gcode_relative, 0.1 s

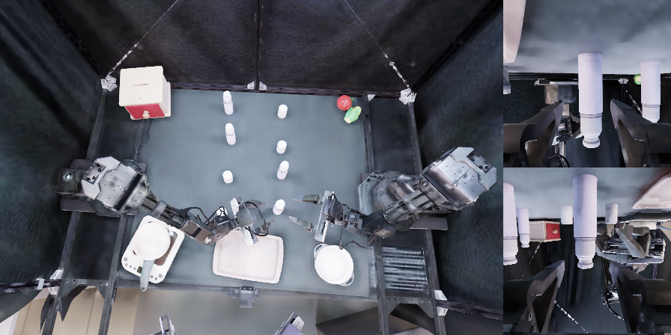R -61 -140 114, 24 94 -24, -97 25 0, 51. L -69 -59 66, 39 -85 -35, 91 41 1, 51. Camera -235 -12 1015, 32 1 -95, 5 -100 0

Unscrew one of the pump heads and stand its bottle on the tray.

T1 G91 G1 X1.2 Y1.9 Z-0.2 A0.0 B0.0 C-0.3 S51.2
T2 G91 G1 X1.7 Y-1.4 Z-1.5 A0.1 B0.0 C0.2 S51.2
